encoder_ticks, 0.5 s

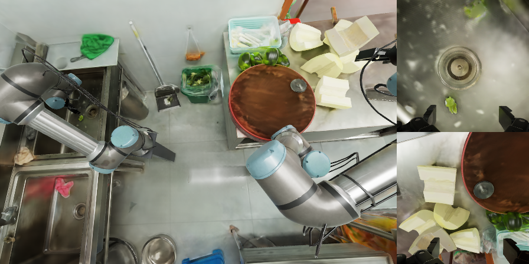R joints 44 -127 110 -95 -70 -42, 375 -512 430, 50 -1 -87, 0 100 -1, 87. L joints 148 -50 103 -144 -85 -90, 191 1050 -88, -8 5 -100, -53 -85 0, 87. Camera -118 3 980, 24 11 -96, 16 -99 -7
2550,603,3295,971,1256,1570,87,3729,1483,3220,414,1086,1020,87

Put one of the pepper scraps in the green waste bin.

2550,603,3295,971,1256,1570,87,3745,1502,3214,412,1087,1002,87
